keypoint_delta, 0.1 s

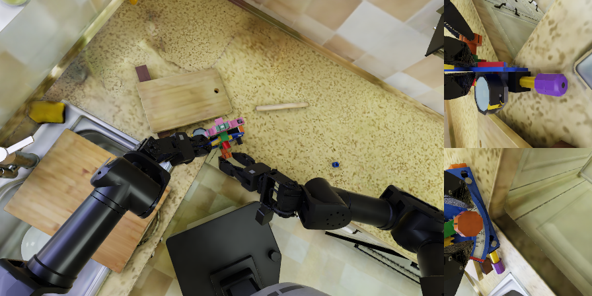R 119 733 117, -52 68 52, -85 -40 -34, 49. L 59 716 154, 65 71 27, -38 0 92, 6. Camera 799, 14 97 19, 99 -14 0

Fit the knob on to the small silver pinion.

R507492493503502502496499499 L499503499502500493498500504
